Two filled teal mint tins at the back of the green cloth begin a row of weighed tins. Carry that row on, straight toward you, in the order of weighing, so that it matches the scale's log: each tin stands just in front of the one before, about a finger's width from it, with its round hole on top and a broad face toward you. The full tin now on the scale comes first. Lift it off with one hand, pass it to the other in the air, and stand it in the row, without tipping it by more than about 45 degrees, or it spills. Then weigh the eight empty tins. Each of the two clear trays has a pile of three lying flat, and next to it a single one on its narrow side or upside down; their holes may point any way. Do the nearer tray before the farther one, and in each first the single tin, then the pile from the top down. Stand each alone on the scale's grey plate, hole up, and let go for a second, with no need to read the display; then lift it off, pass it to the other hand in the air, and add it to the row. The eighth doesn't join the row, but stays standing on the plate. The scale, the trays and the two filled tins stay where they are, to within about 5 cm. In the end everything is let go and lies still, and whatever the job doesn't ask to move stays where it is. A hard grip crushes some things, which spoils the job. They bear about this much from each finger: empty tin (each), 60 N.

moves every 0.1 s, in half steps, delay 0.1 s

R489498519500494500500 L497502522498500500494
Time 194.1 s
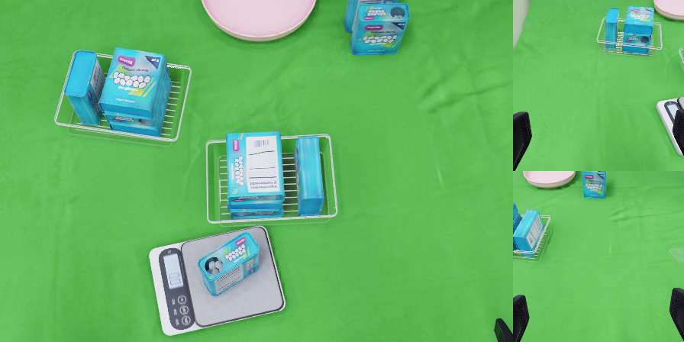C568 R574678283482551584598498522100 L426677271492549587600504507100

R478494537500488500500 L494504542498500500494
R448502571498472502500 L503524582494508498488
R420510596498460502500 L515542615492514496488
R392522606500454502500 L541566627492524500488
R378526605504454500500 L561578626498532504488
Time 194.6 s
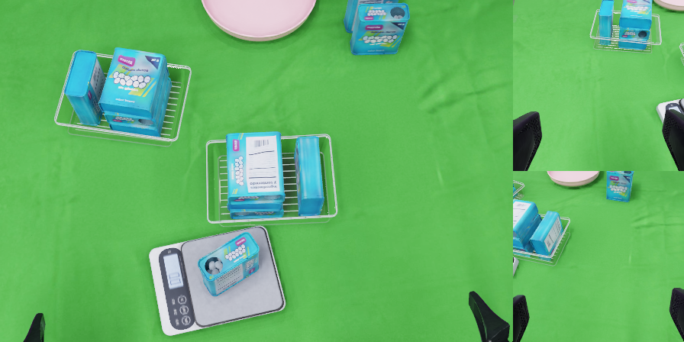C568 R565680294469553579593499537100 L427683283496554584600504502084

R366528594510456501500 L584580605503544510488
R361528584516460503500 L601576586509552513488
R360530572522464505500 L625566557511566511488
R360530564524468505500 L640560538512574509492
R367530548528470508500 L648552513508582498500
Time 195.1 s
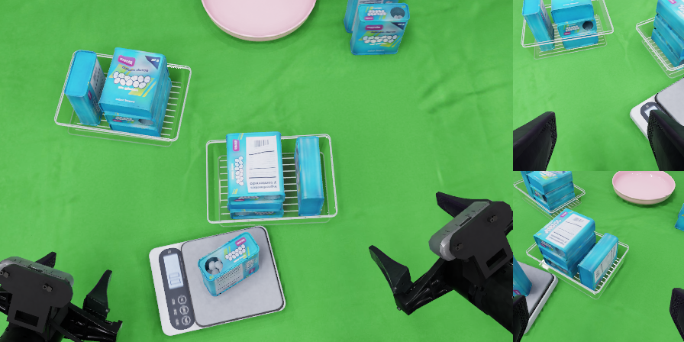C568 R538687311446549568577498563100 L445701301520557580594512468062

R372532539528472508500 L653548495503588490500
R397530522524478507500 L643542480495584480500
R419528511520482507500 L626534473491576475500
R450516505514488505500 L585516483493552476500
R470508502510492505500 L559504491495536478500
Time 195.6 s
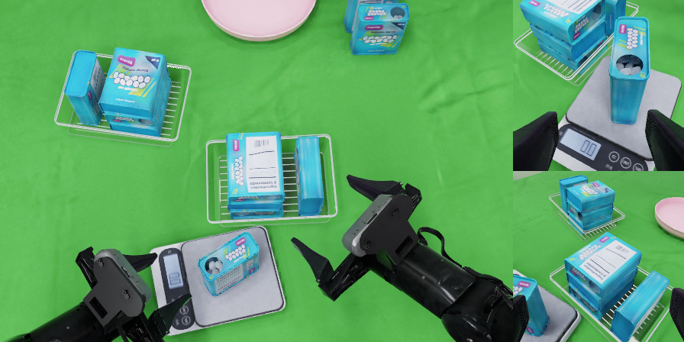C568 R517696318434539564566491574100 L471712300561555556564506424061

R486502499506496502500 L532498498499520486500
R492500498 L518496501500510492500
R496502498 L508494502
L506496502
L506496504
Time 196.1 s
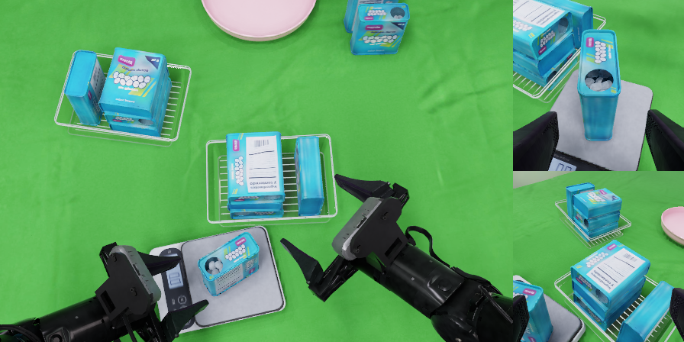C568 R514696318432536563565490576100 L476713299571552548556500417061

L506494504
L504496502
hold
hold
hold
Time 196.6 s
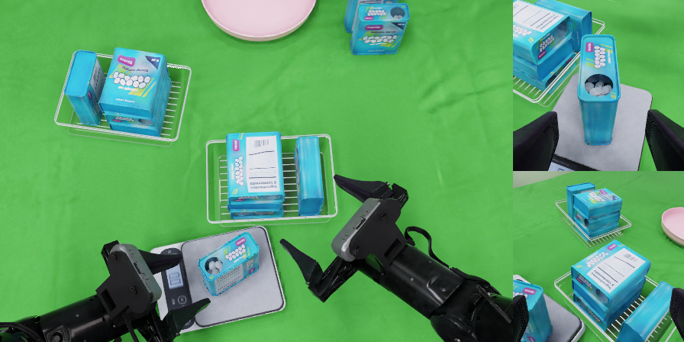C568 R514696318431536563564490576100 L476712299572551548555500417061

hold
L508500508
L517498515502500500500
L527506524
L531514526
L527520526
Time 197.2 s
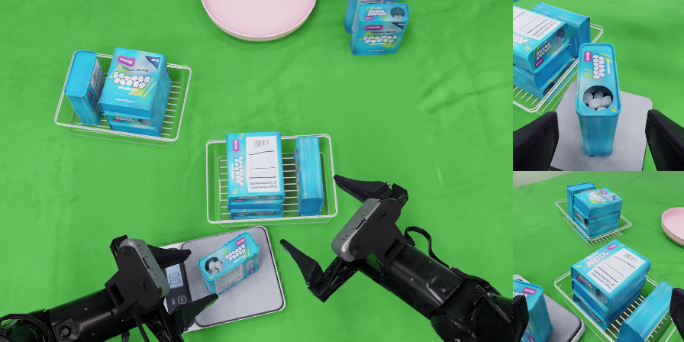C568 R514696318431536563564490576100 L480712301573550547554500416061

L525518523
L515512515
L508504508
L504498504502498498494
L502496502502500498494
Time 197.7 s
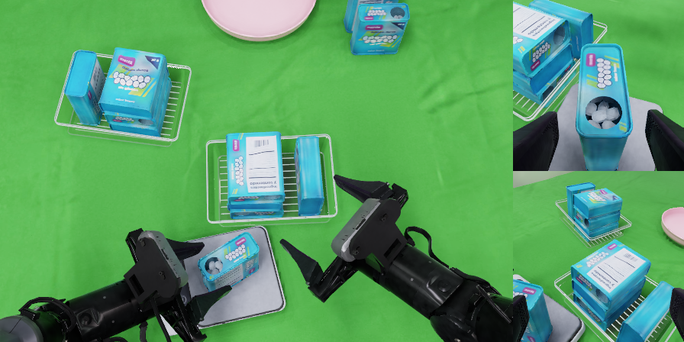C568 R514696318431536563564490576100 L483716304572551548555501417060

L502496500500500500488
L502498500500500500488
L502500500500500500488
L500500500500500500488
L500500500500500500488
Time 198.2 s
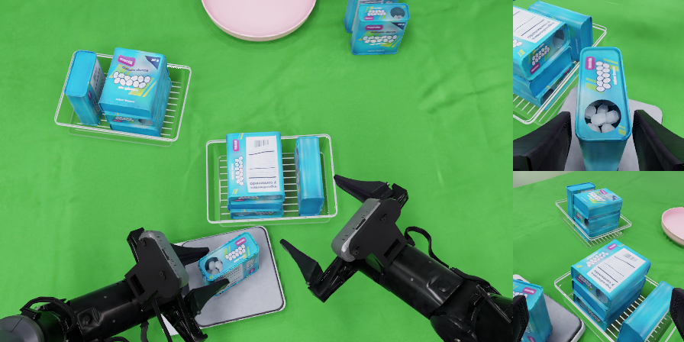C568 R514696318431536563564490576100 L483715305572550548555501416040

L500500502500498500488
L500484500500498500488
L500468500500500500494
L511432511506498494494
L525404517513498489494
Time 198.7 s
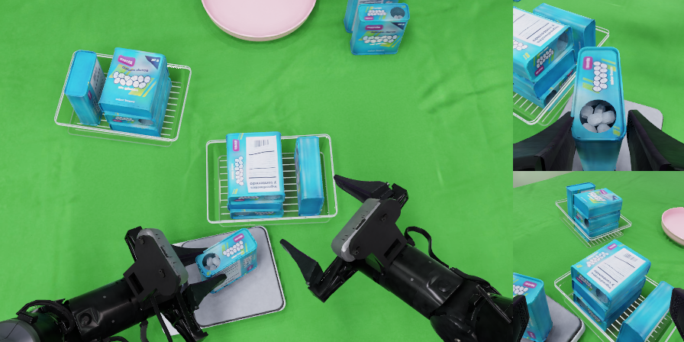C568 R514696318431536563564490576100 L483713305571550549556501417034

R498500502 L542380542515488481504
R496500504 L550366565513478475500
R481498519 L547396589503464482500
R464496536 L538428602493456490500
R464492538 L527464582486462495500
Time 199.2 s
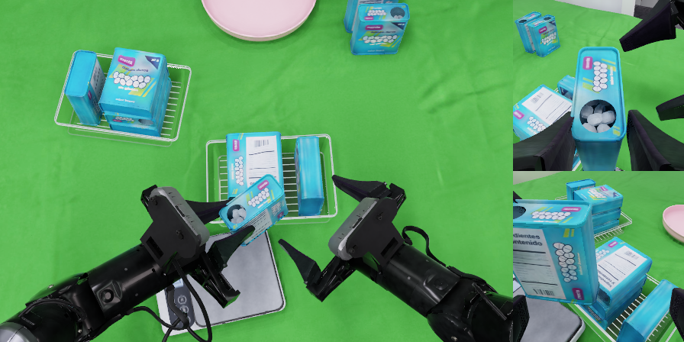C568 R512697319432537563564490576100 L493691317570538561566502425034

R474490531502498502500 L521486555484472501500
R485492515 L510496527490486501500
R493492510 L505496512496494502500
R498492508 L502496506
R498492508 L502496504
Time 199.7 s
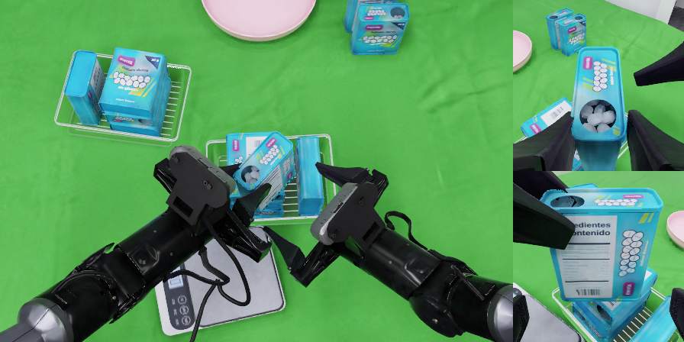C568 R508697322431537562563489577100 L496689326559543568576497436034

R498492508 L502494502
R498494506 L502494502
R500496504 L502494502
L502496502
hold
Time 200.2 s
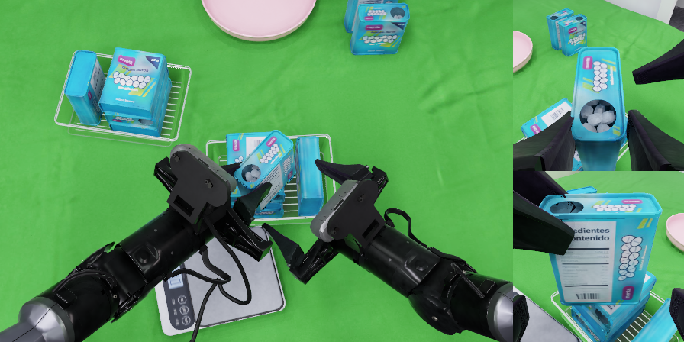C568 R508696323431536563563489577100 L496688326559543568577497436034

hold
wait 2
R489506511500502500500
R481512523
R468516534
R462516540
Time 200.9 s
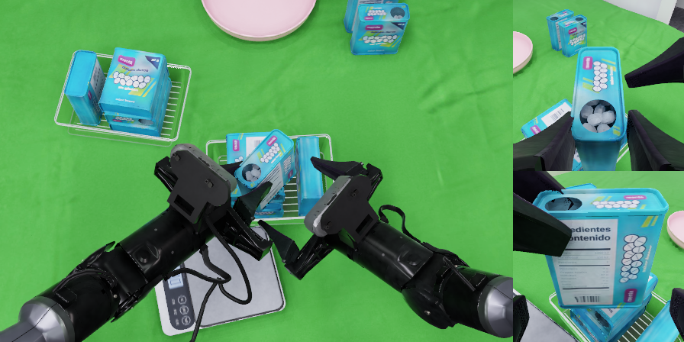C568 R506698325431537562563490577100 L496688326559543568576497436034

R462512538
R466510534
R479504523
R489498511
R496494506504502502494
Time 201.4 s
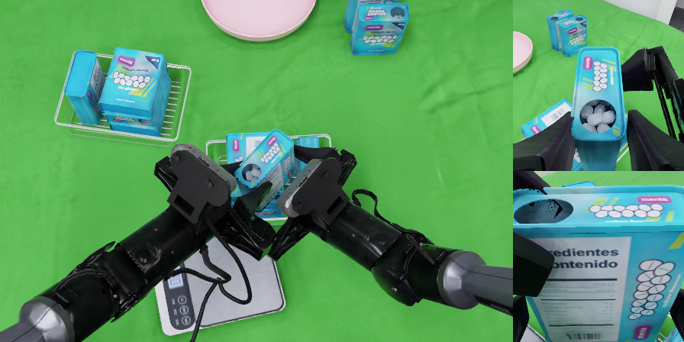C568 R500702331431538562563490577100 L496688326559543568576497436034

R498492504504502502494
R498492502504502502488
R498492502504502502488
R498494502502500502488
R500498502502500502488
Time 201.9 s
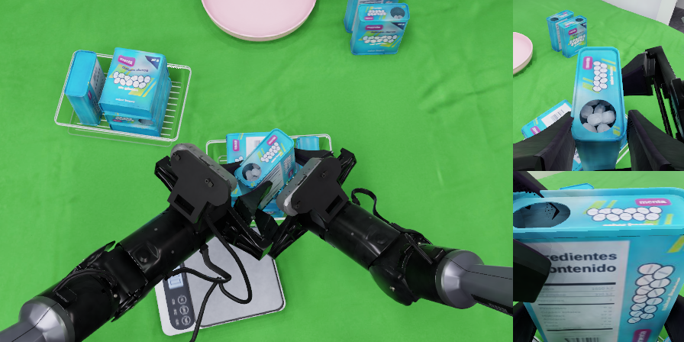C568 R499702332432537563564489576083 L496688326559542568576497436034

R500498502502500502491 L500500498498500500526
R500498502502500502494 L498500498498500500526
R502498502500502500494 L487494485500500500516
R502498502500502500504 L474486470
R512498527498510504500 L449488483494488508500
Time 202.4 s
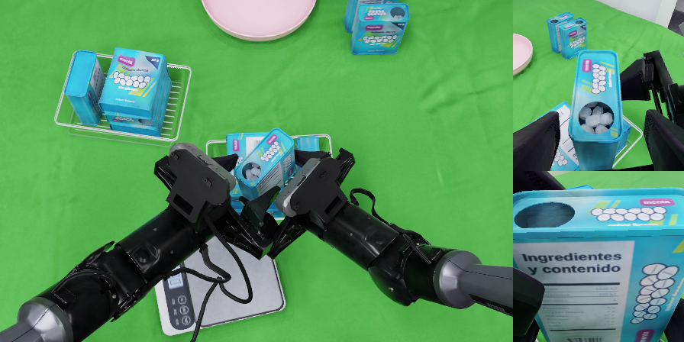C568 R499702332432536563564489576081 L496686325560541569576496436059

R521498549498518506500 L430498502483476513500
R547498589495536512500 L419512517467466516500
R569494616495550518500 L416514525455460515500
R588500633495556518500 L439510512447470509500
R596510636493558516500 L462510494442486505500
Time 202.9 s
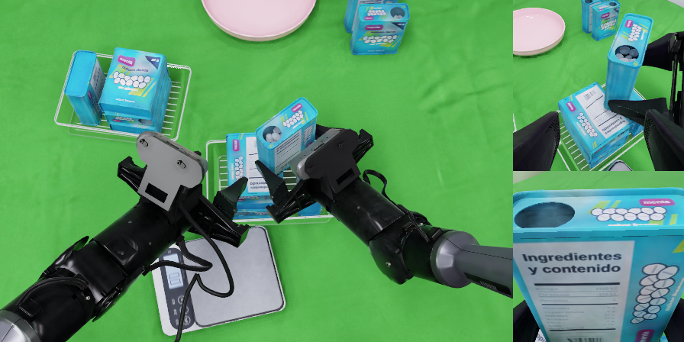C568 R507702346444535575579495561081 L484684327544555571587494451059

R596528632493552510500 L490508473438506494540
R595542628494548506500 L504510466437518488540
R591558623496540500500 L508514464437530480526
R587566621496534496500 L508514464439534472507
R587570615502530494500 L506504468450534465500
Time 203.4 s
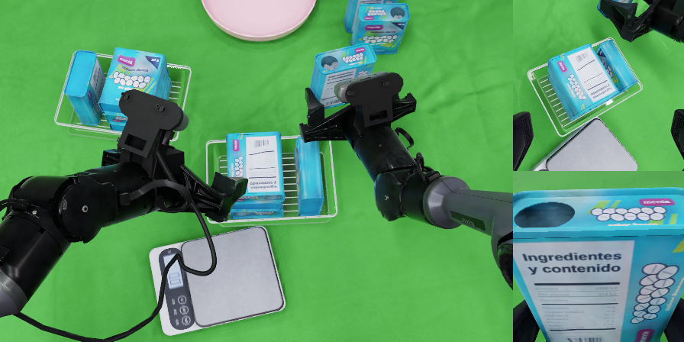C568 R527711373472536589596502529081 L482683324551574543584469455098

R590570611504530494500 L506492472460532460500
R584566597508526496500 L507484476474526466500
R579560585510524499500 L509478480486520473500
R553548559510516501500 L509486482493514486500
R528540540508510502500 L507492484494510492500
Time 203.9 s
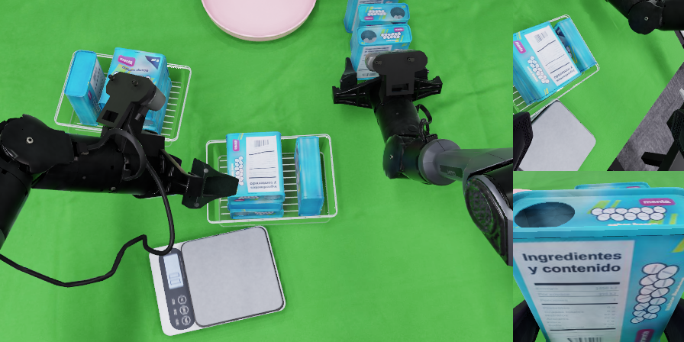C568 R545728393491535593599498510081 L482681322571568521568444453098

R509520521506504502500 L503500488494508496500
R497502512 L501502490496506498500
R494490506 L503502488496504498500
R492486506 L503500488496504498500
R492488504 L501502490496504498500
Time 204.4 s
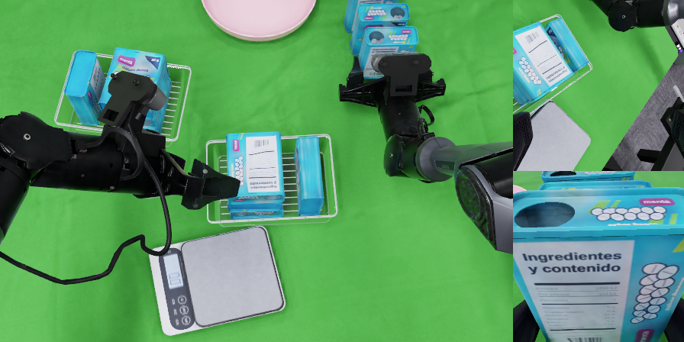C568 R548733396495534594600498506081 L483680322572567519566442451098

R492488504 L500502492
R494490504 L500502496
R496492504
R498494502
R498496500
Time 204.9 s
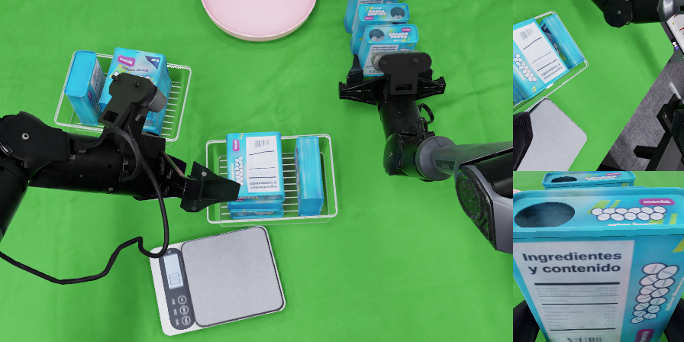C568 R548732397495533594600498506081 L483680321573566517564441451098

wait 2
R498510502
R498522504
R496530506
R494540504
R496532502
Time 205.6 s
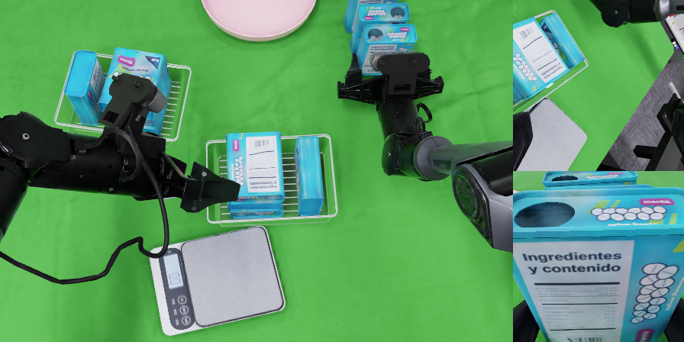C568 R547734398494531595600499506081 L483680321573566516564441451098

R496520500
R496512498500498498519
R496508498500498498519
R498510498498498500512
R498516496
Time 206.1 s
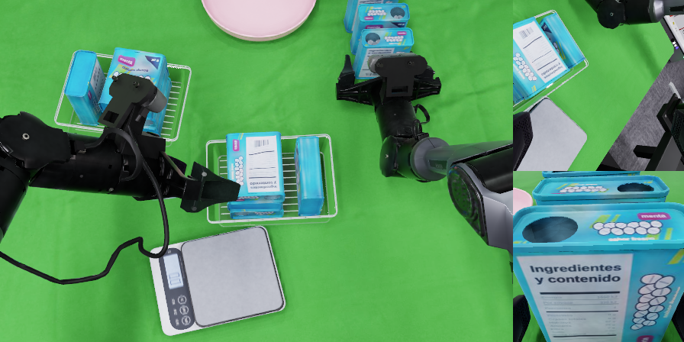C568 R547735399494530595600498507098 L483680320573566516564441451098

R498516496
R500514496
R500510496
R500506498
R500506498
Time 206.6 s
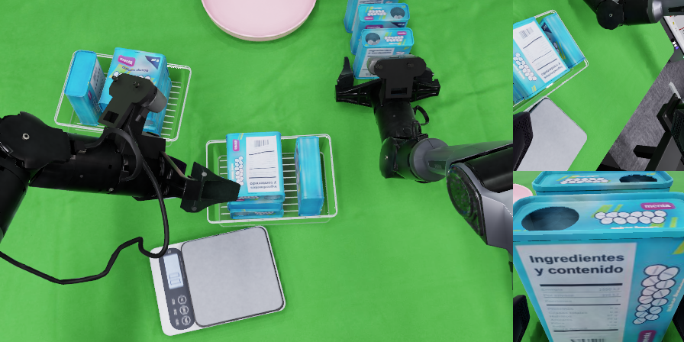C568 R547736398494531595600498507099 L483680320573566516564441451098

R500504498
hold
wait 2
R503496482
R504490464
R506478438
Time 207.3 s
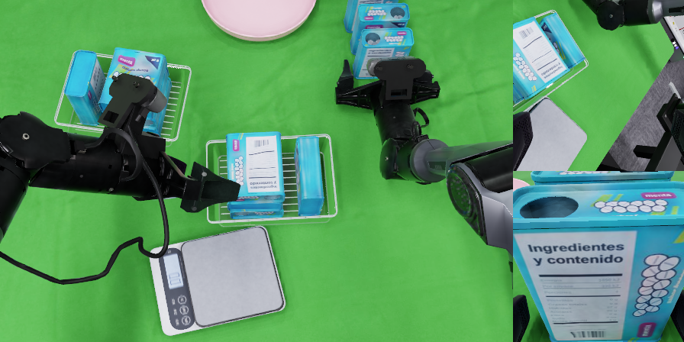C568 R547738397494533594600499507099 L483680320573566516564441451098

R504462424502500502500
R495446418487504521500
R487438417470506540500
R465434420453504551500
R445440419441498551500
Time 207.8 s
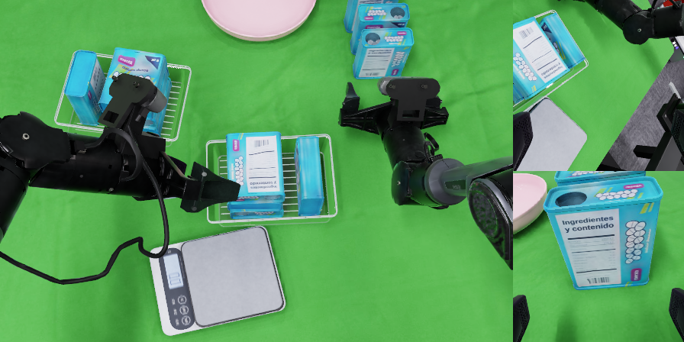C568 R546730381490543590599512506099 L483680320573566516564441451098

R421448411438488538500
R409452405436480528500
R406454398439472510494
R408454394442468499494
R426464396447470483488
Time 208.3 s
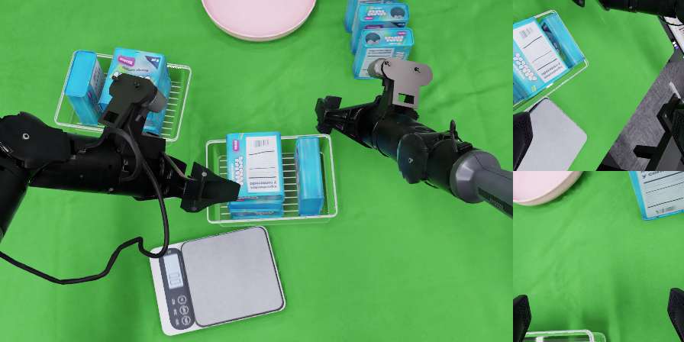C568 R529718363469572562593536504095 L483680320573566516564441451098

R442474398454474471488
R461486410460480466488
R475494420466486464488
R484502427470494460488
R490514429470500458488
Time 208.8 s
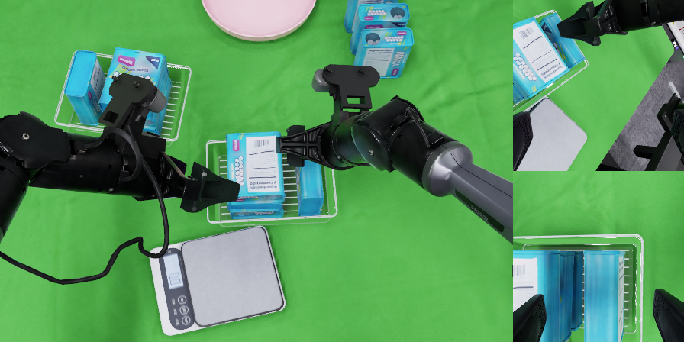C568 R518713344477592533597520511073 L483680320573566516564441451098

R496518438476506463488
R503518448480508469488
R504510468489506481488
R505504486495504490490
R502500496498502496495
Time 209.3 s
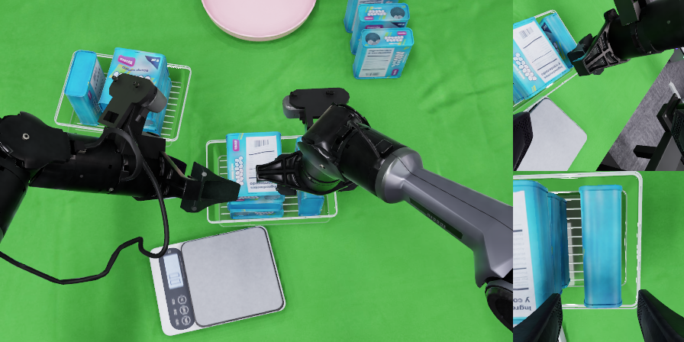C568 R516716334498598520600501508050 L483680320573566516564441451098

hold
hold
hold
hold
hold
hold
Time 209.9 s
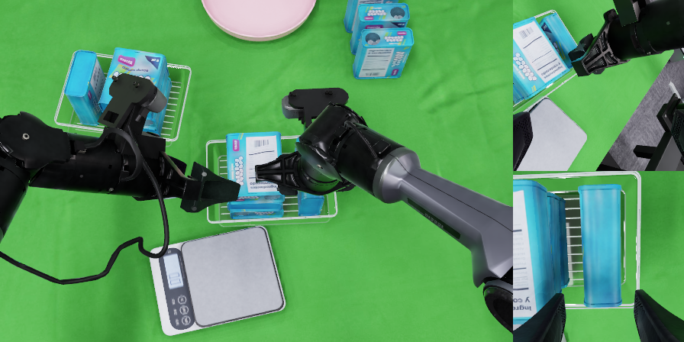C568 R516716334498598520600500507048 L483680320573566516564441451098

hold
R504516500
R508530498498500498500
R508548502
R506560506
R501558510
R501552512
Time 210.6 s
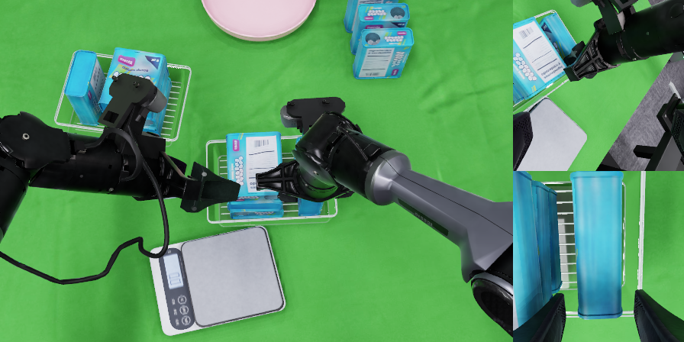C568 R517723333501598518600498508048 L483680320573566516564441451098

R503532510
R504516508
R504506504502500502494
R504504504502500502494
R504504504502500502488
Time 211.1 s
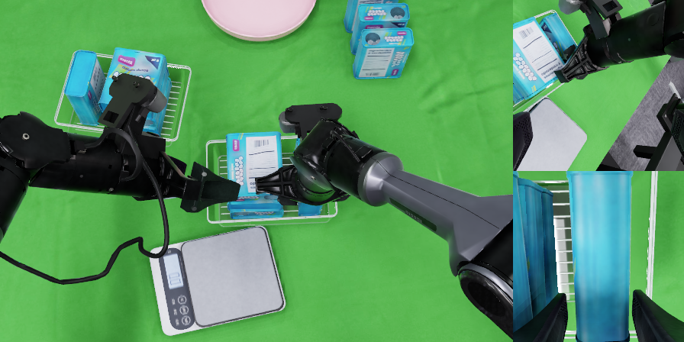C568 R517727334500598518600498508044 L483680320573566516564441451098

R504504504502502500488
R504502502500502500488
R502502502500500500491
R502482500500500500494
R502462500500500500494
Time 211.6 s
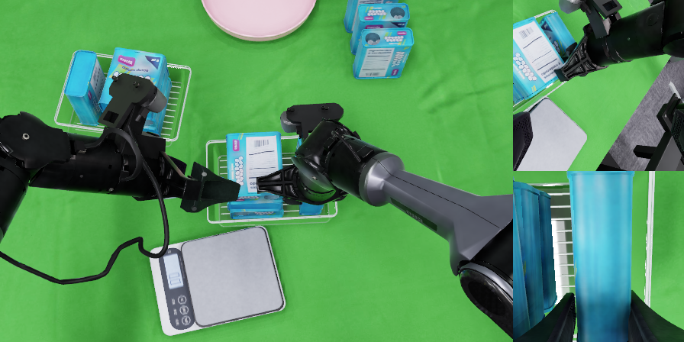C568 R517728335500598519600498508034 L483680320573566516564441451098

R502434498500500500504
R500410500
R497384510512492507500
R499368520523484513500
R497368524539468520500
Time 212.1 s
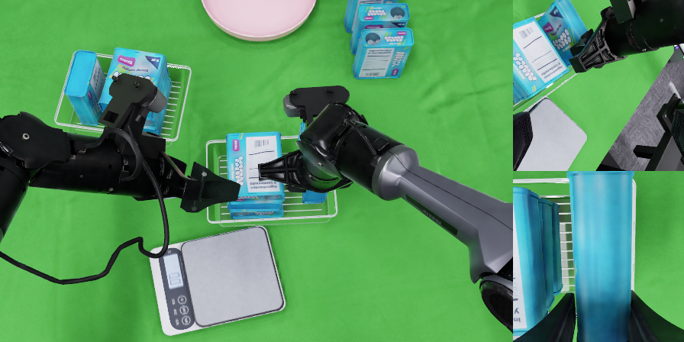C568 R518714336499598522600499510034 L483680320573566516564441451098

R492376528551456525500
R483408517559448525500
R476434505561444526500
R465464486559442523500
R457478473559440523500
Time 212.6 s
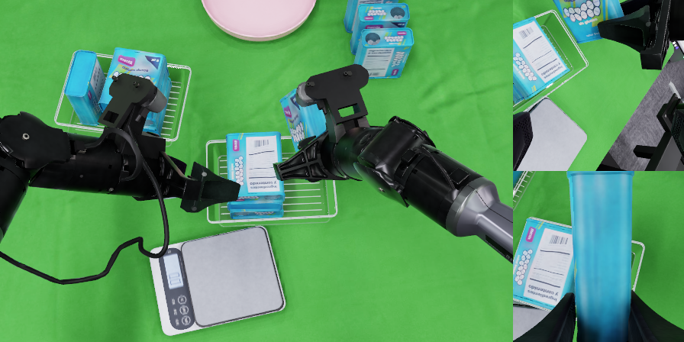C568 R516697338472583548591507540034 L483680320573566516564441451098

R452490459559440523500 L502500502
R447494449557440523500 L504500504
R447490441553444523500 L517502521
R448482437549448523500 L530504536
R459472450541460520500 L530500536
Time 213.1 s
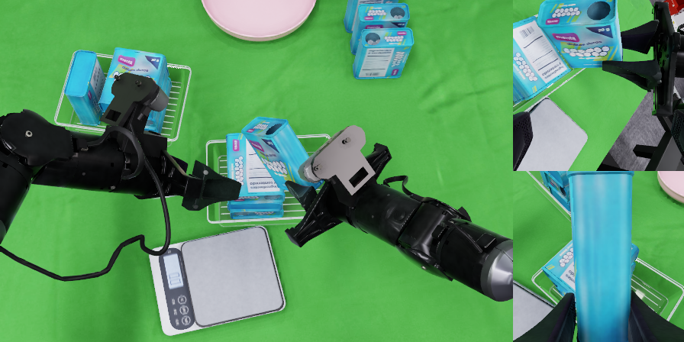C568 R510700329441559555568498574034 L484681322573566515564441452098

R468468460531472518500 L524498527
R477470479519484511500 L513494517
R485474489512490507500 L507492510
R488480495508496504500 L506492508
R490482497506496504500 L506492506
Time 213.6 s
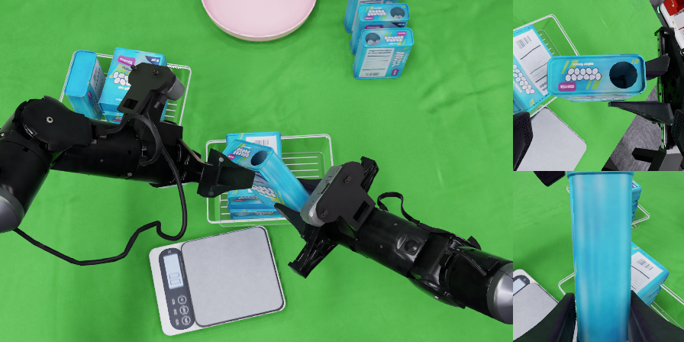C568 R506698324429547553556492582034 L487682325573567515564440452098

R492482498506498504500 L506492506
R492484500504498504500 L504492506
R494486500 L502496504
R494492500
R496494500
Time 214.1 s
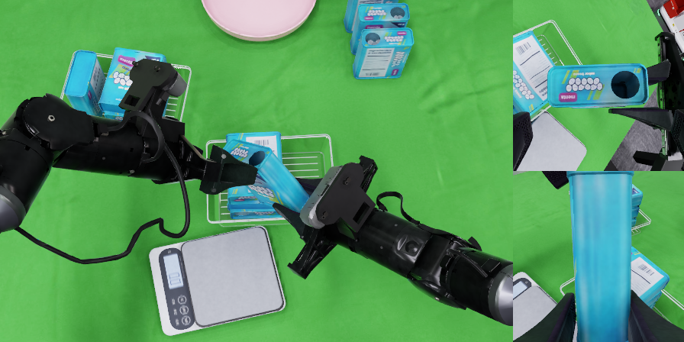C568 R506697323428545553556491583034 L488681326573566516564441452098

R496494500
R498496502
R498496502
hold
hold
hold
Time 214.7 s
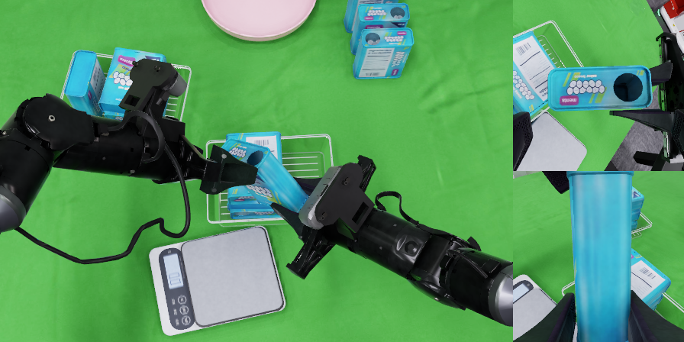C568 R505696323428544553555491583034 L488681326573566516564441451098

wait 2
L512512503498498500500
L524522507
L537534510
L543542513
L543540511
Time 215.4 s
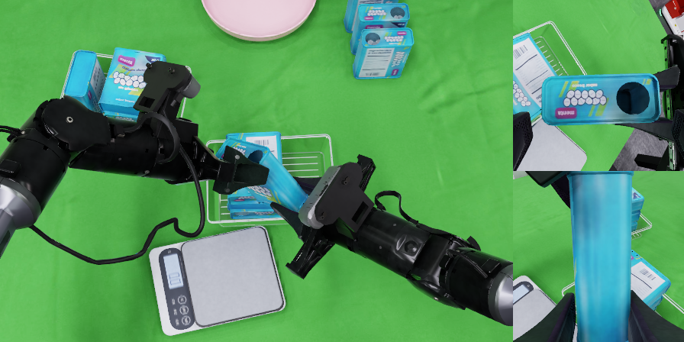C568 R505696323428544553555491583034 L492685327573567516565441452098

L538538508
L524524503
L510514501
L502506498
L500504498
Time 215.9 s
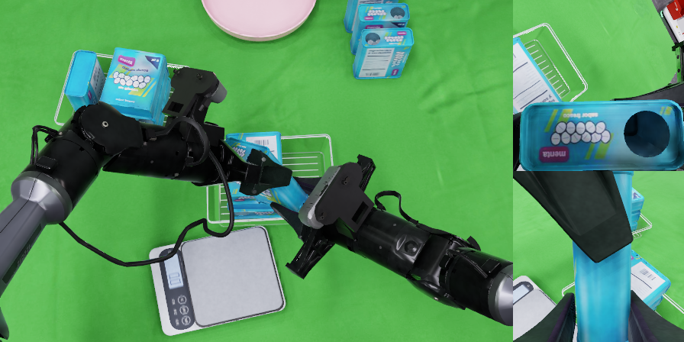C568 R505696323428544553555491583034 L498690329573566517565441452098

L500504496498500500494
L498504496498500500494
L500504498498500500488
L500504498498500500488
L500502498498500500488
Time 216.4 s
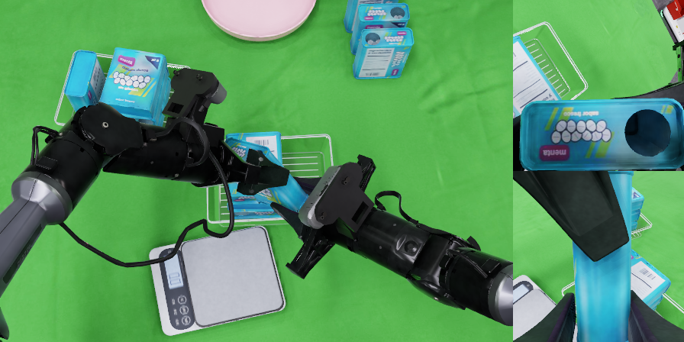C568 R505696323428544553555491583034 L498690328573566516565440453087

L498502500498500500488
R500500500500500500527 L496502502500500500491
R500500500500500500527 L496502500500500500494
R513494489500500500516 L498500500500500500494
R525488479 L498498500500500500504
